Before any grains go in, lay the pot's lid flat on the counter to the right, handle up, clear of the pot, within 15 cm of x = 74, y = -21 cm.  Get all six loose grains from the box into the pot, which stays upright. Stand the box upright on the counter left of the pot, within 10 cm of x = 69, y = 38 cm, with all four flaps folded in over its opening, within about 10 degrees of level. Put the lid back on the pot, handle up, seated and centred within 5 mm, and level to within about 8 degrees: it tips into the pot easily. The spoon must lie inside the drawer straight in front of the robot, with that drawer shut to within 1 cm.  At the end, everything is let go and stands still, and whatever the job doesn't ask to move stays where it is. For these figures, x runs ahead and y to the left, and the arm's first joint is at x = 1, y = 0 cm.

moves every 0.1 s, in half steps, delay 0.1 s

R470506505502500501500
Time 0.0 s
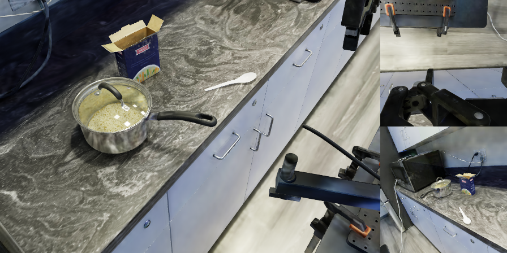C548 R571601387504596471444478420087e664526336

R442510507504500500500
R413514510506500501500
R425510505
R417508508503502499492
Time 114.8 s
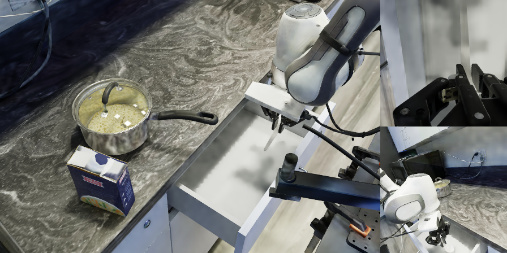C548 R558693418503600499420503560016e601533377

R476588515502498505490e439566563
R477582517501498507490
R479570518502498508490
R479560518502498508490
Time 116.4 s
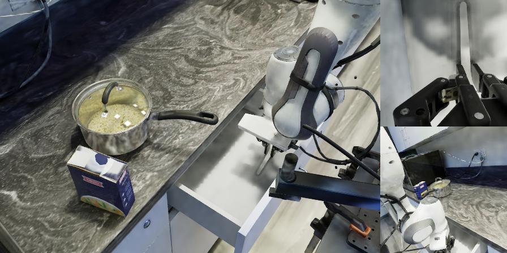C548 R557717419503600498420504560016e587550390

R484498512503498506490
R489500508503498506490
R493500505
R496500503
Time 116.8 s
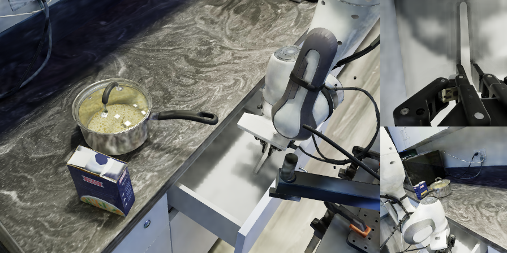C548 R555716420501600500419500559016e586550390

hold
hold
hold
hold
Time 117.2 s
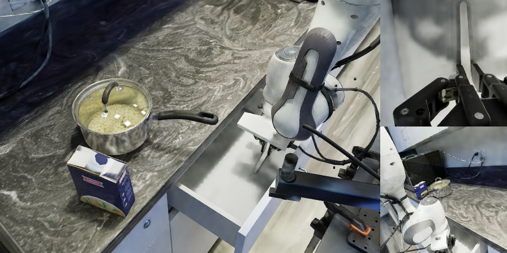C548 R555717420500600500419500559016e587551391

hold
R501500498500500500516
R501500498500500500516
R501500498500500500516
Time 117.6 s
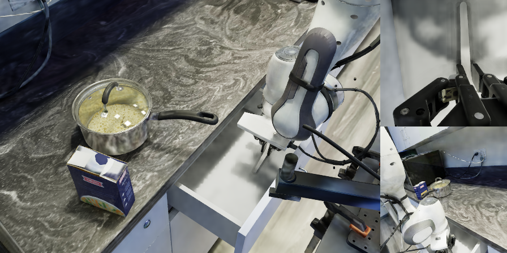C548 R555717420500600500419500559023e587551391

R501500498500500500508
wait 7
R500452500
R500404500
R503358499
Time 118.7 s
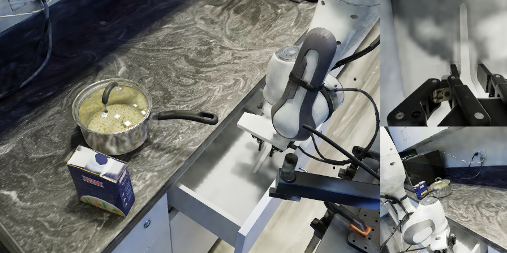C548 R554715421499600501419499559031e589548389

R507324495
R512354490497500496488
R515356485489492503488
R517362482480484512492
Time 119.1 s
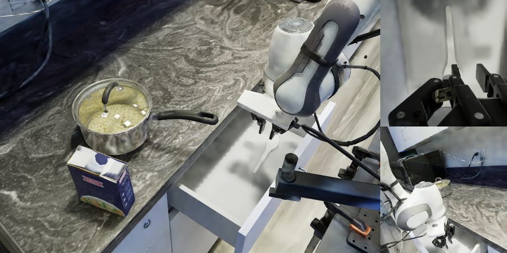C548 R552695422498600500419498559019e599536381

R526366477472476519489
R534364479467472523488
R556394464473472522486
R570426445476472519500
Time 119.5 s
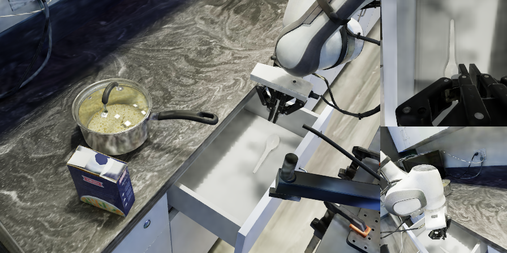C548 R555679420488598485413497550008e612528375

R582454428480474516500
R563472436485480510500
R562478438488482510500
R564480439488482510500
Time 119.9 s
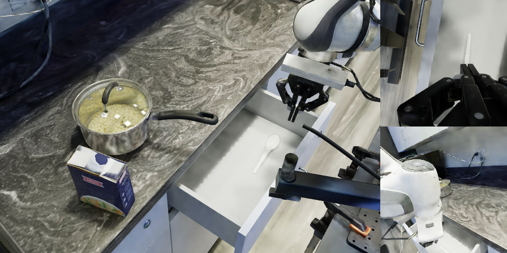C548 R565676413484596475408495540005e620524368

R574480433486482513490
R562480447488486510495
R564478448487486511500
R566476444486484513500
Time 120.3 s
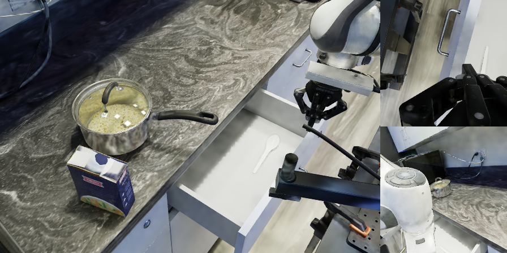C548 R575676405482593469406493532000e624522365

R572476437485484515500
R559478450489488512500
R531500471500486518500
R506522489510482524500
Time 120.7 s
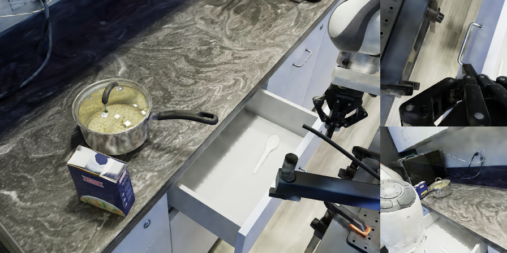C548 R584676398480590462404489525000e627521362

R492542502517478527500
R489560508521476525500
R488572510522476523500
R488578514522474523500
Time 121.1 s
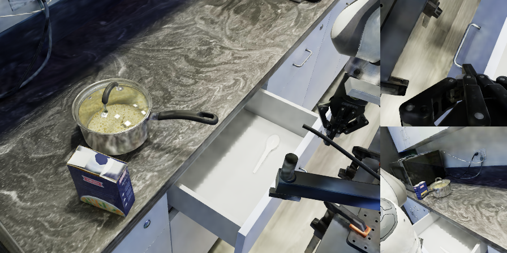C548 R582682398469590469405472513000e625523366

R483562518521474520500
R474542527523474517500
R467524532524474515500
R462510534524474515500
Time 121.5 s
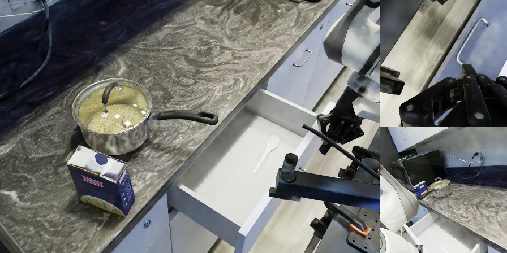C548 R582690399464590475408462498000e619525374

R460504533524474515500
R462502532526474516500
R447504544526476516500
R431506556526476516500
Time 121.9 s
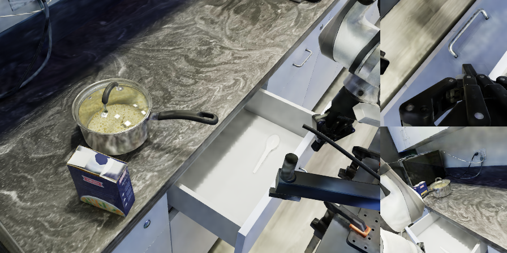C548 R578690403459589481412456482000e616527376

R432506555520482513500
R414504568520482513500
R403504575524480515500
R414504568520484513500
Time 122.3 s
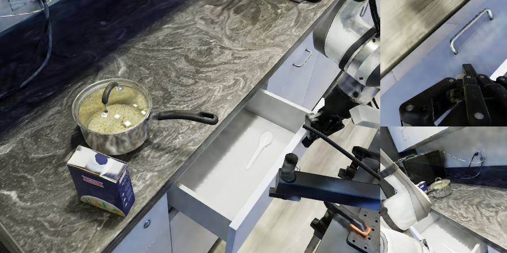C548 R571691408455588485418453468000e614528379

R410504572521482516500
R406506574521480516500
R419506563518484512500
R413506569523484517500
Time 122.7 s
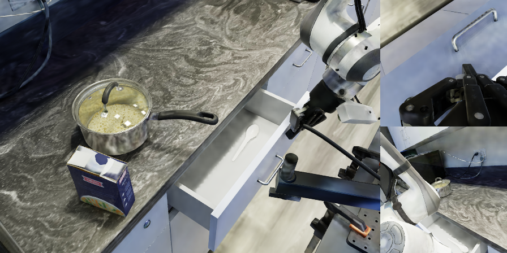C548 R562692415451587489424452456000e610531382

R407508573530482520500
R401508579537480524500
R399508580539480525500
R414506568530484520500
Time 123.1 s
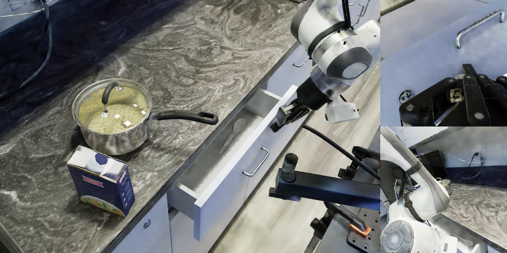C548 R553693422444583498433454442000e607534386

R421506562525486518500
R429504557521488516500
R440502549518490514500
R445500548515492515500
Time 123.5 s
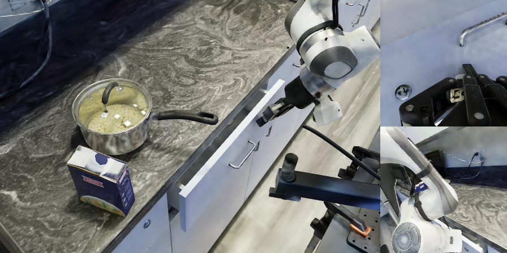C548 R545694428439580503439456434000e604537389

R450498543513494514500
R453498541511496513500
R458496536509496509500
R461496536509498509500
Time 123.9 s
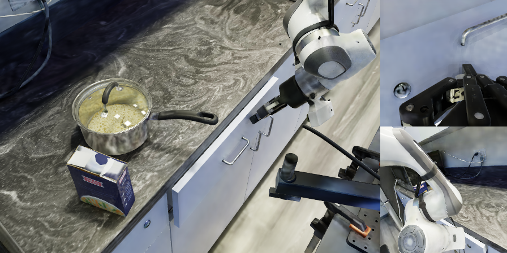C548 R542694430436577504443457430000e603539391

R461494536507498508500
R465494531507498508500
R462494532507498508500
R462494534507498508500
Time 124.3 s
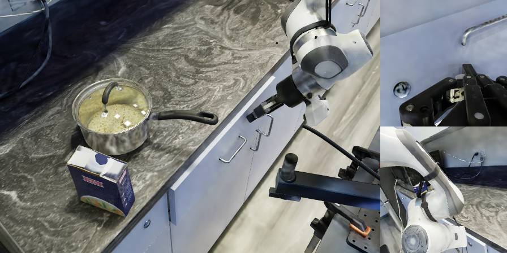C548 R540694432435576505444457429000e602540392

R465494531505498507500
R468494530505498507500
R470494527503498506500
R473494524504498505500
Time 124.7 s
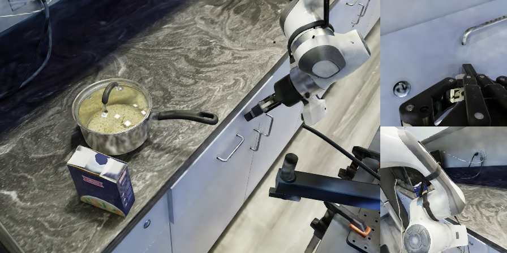C548 R539694433435576506445458428000e601541392

R476494524504498505500
R477494522504500505500
R478494520
R483494518
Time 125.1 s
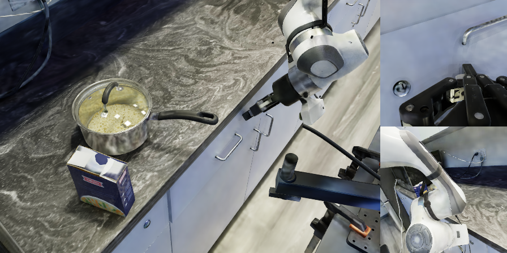C548 R537694434434575506446458427000e600541392

R489494512
R494494508
R494494508
R494494508
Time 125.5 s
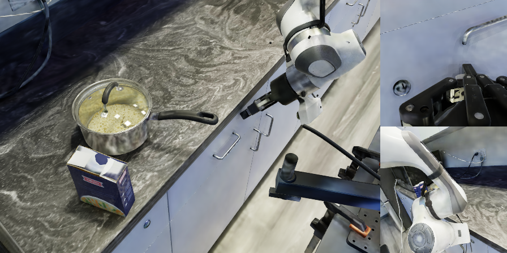C548 R536694435434575506446458427000e600541392

R515480492501502503515
R537466477501502503515
R547456466501500503513
R559422450499500502530
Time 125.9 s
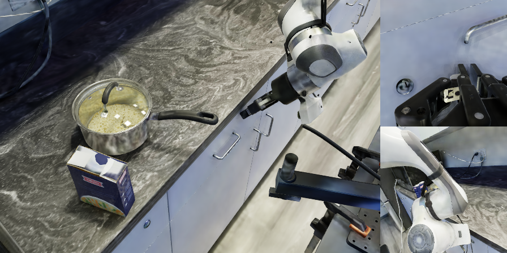C548 R538693436433574507446458427015e601540390

R569394439498500499527
R577370432498498499540
R570394437496498498540
R577390437497500496533
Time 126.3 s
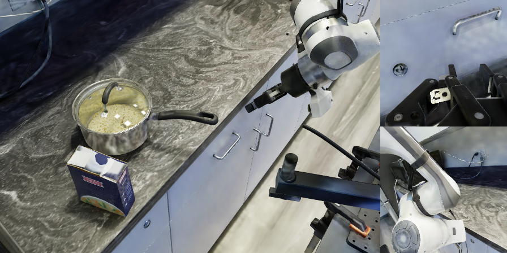C548 R541680432431572508447458426045e608532383

R568428445496500495524
R559456452497500494515
R550480461495500493506
R545498467496500491500
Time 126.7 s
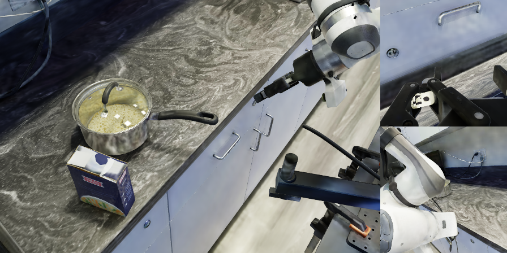C548 R545670429430571508448457426070e616526374

R543504471496500491500
R539506473496500491500
R533500477497500494500
R522496484
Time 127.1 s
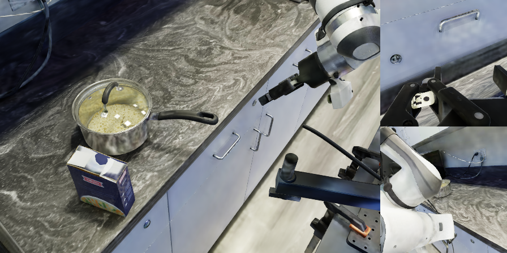C548 R549672426433574507446457427070e617525372

R509492491
R502494496
hold
R496502500
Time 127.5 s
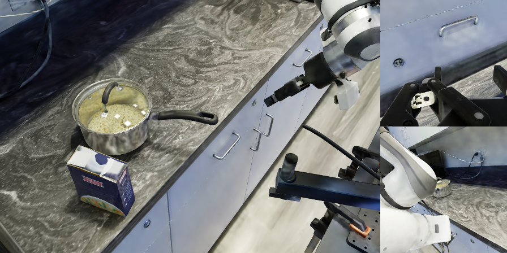C548 R550670425433574507446458427070e619524370

R496504503
R498506504
R498506504
R498506504
R498506504
R498506504
R498506504
R498506504
R496504503
R495502504
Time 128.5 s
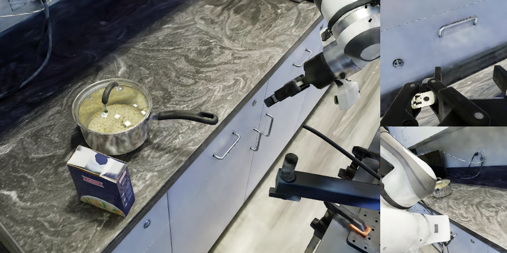C548 R550671425433574507446458427070e619524370

R495500504
R496500503
hold
hold
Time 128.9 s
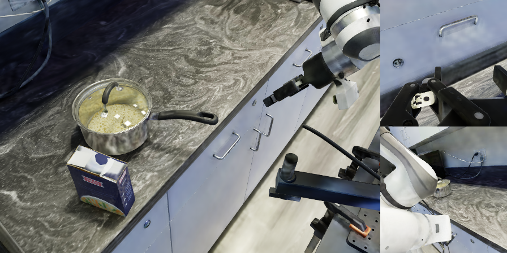C548 R550671425433574507446458427070e618525371

hold
hold
hold
hold
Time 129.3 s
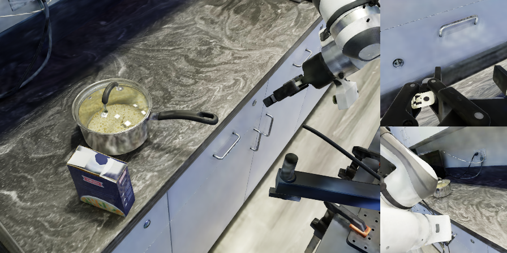C548 R550671425433574507446458427070e618525371

hold
hold
hold
hold
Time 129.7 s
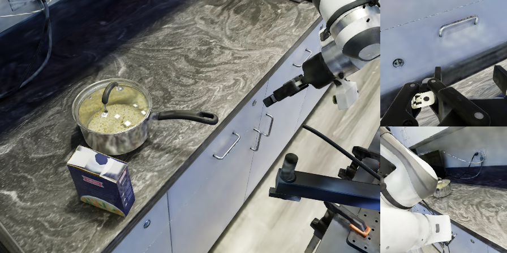C548 R550671425433574507446458427070e618525371

hold
hold
hold
hold
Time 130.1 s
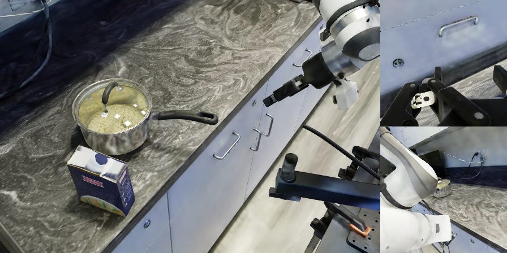C548 R550671425433574507446458427070e618525371

done
